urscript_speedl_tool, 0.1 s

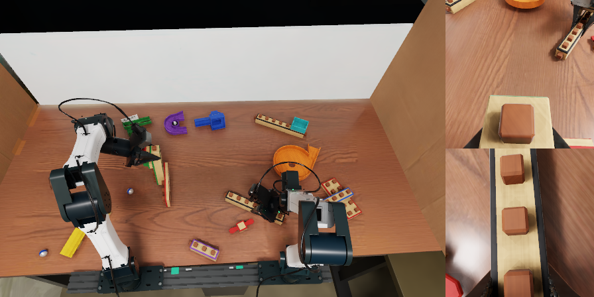R 123 945 379, -58 78 23, 42 5 91, 32. L -227 767 499, 84 53 13, 15 0 -99, 32. Camera 964, 0 83 56, 100 0 0

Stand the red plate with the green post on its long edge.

speedl(in_tool([0.000, 0.000, 0.000, 0.00, 0.00, 0.00]), a=5) # right
rq_move(255) # right
speedl(in_tool([-0.012, 0.003, -0.017, 0.01, 0.04, 0.04]), a=5) # left
rq_move(255) # left
